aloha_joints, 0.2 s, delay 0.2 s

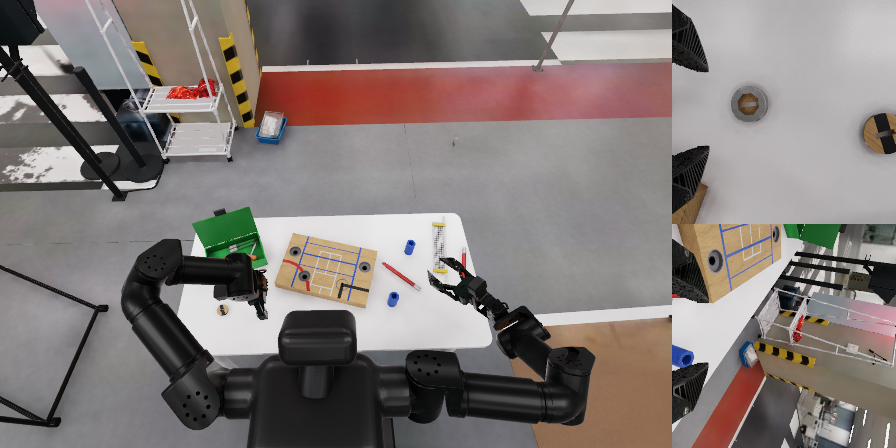R joints -67 -98 111 -100 -57 -41 15, 430 -386 227, 78 56 -26, 62 -75 25, 58. L joints -118 42 -145 -120 -110 -45 11, 355 218 62, 1 -6 -100, 99 12 1, 69. Camera -108 -42 1327, 55 -1 -84, -2 -100 -1
[-2.067, 0.725, -2.524, -2.095, -1.915, -0.782, 0.199, 0.73, -1.178, -1.706, 1.941, -1.751, -0.999, -0.716, 0.254, 0.61]

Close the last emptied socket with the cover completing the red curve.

[-2.057, 0.717, -2.549, -2.089, -1.936, -0.794, 0.201, 0.73, -1.178, -1.706, 1.941, -1.751, -0.999, -0.716, 0.254, 0.61]
